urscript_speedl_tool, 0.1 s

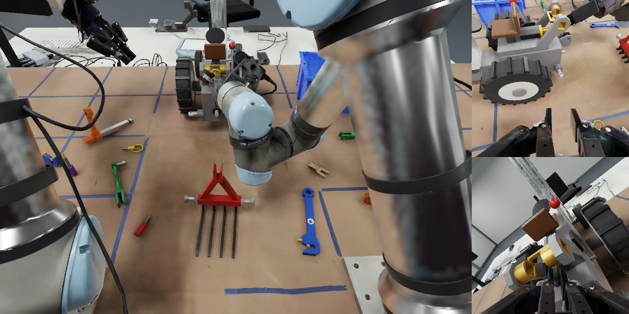R -47 378 684, -26 27 93, 78 62 4, 12. L -295 337 736, 67 73 -14, -17 -3 -98, 26. Camera 562, 1 70 71, 100 -1 0

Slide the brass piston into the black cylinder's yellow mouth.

speedl(in_tool([0.004, 0.000, 0.010, 0.00, 0.00, 0.00]), a=5) # right
rq_move(255) # right
speedl(in_tool([0.000, 0.000, 0.000, 0.00, 0.00, 0.00]), a=5) # left
rq_move(179) # left
